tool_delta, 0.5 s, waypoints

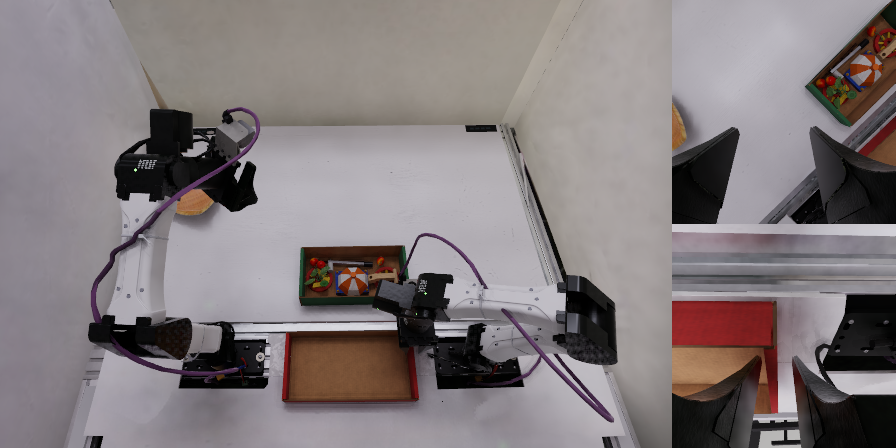R 167 901 197, 1 100 -1, 100 -1 2, 29. L -203 628 460, 52 68 52, 72 -3 -69, 66. Camera 937, -1 86 51, 100 1 0

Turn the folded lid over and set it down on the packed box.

R503497501501500501501 L495501504500498500501
